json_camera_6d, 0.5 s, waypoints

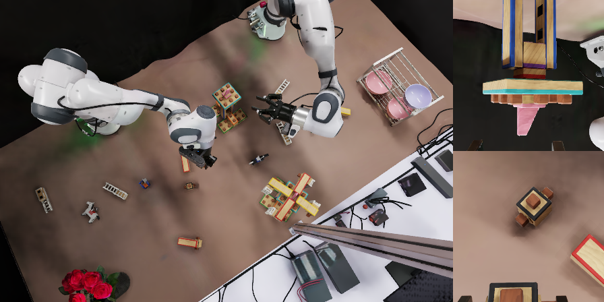R -117 57 1211, -13 57 81, -84 -50 21, 58. L 129 -206 1119, -88 -35 33, -43 88 -21, 49. Camera 1329, 0 -23 -97
{"right": {"position": [-0.117, 0.057, 1.211], "rotation": [-0.528, 0.655, -0.541, -0.839, -0.500, 0.214], "gripper": 0.058}, "left": {"position": [0.129, -0.206, 1.119], "rotation": [0.217, 0.326, 0.920, -0.429, 0.879, -0.210], "gripper": 0.049}}

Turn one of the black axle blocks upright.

{"right": {"position": [-0.061, 0.125, 1.254], "rotation": [-0.378, 0.493, -0.783, -0.879, -0.457, 0.137], "gripper": 0.018}, "left": {"position": [0.129, -0.206, 1.119], "rotation": [0.214, 0.321, 0.923, -0.425, 0.881, -0.208], "gripper": 0.048}}
